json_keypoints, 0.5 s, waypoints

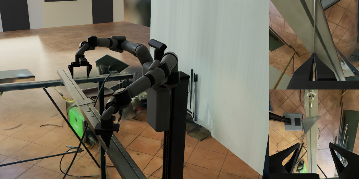R 465 -200 1224, 10 29 -95, 99 0 11, 89. L 489 447 1101, 0 2 -100, -89 46 1, 2. Base. Camera 833 1649 1817, -34 -87 -34, -93 37 0
{"right": {"points": [452.8, -235.0, 1338.2, 410.8, -200.0, 1218.2, 519.4, -199.6, 1230.0]}, "left": {"points": [489.1, 444.1, 1220.6, 479.0, 451.6, 1100.8, 498.3, 441.8, 1100.5]}, "base": [0.0, 0.0, 0.000]}

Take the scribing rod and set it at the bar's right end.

{"right": {"points": [456.4, -211.2, 1327.4, 437.8, -181.3, 1209.3, 493.8, -181.1, 1213.9]}, "left": {"points": [479.7, 405.4, 1250.3, 471.0, 412.6, 1130.4, 489.1, 404.0, 1130.3]}, "base": [0.0, 0.0, -0.001]}
